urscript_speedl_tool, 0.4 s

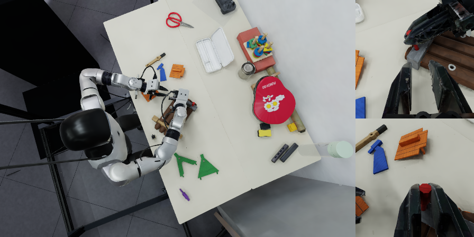R 11 975 320, -1 53 85, 98 18 -10, 11. L -59 956 313, 90 42 -12, -13 0 -99, 20. Camera 1040, 0 98 19, 100 0 0

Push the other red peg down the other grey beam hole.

speedl(in_tool([-0.018, 0.001, 0.005, 0.00, 0.00, 0.00]), a=5) # right
rq_move(255) # right
speedl(in_tool([0.000, 0.000, 0.000, 0.00, 0.00, 0.00]), a=5) # left
rq_move(189) # left
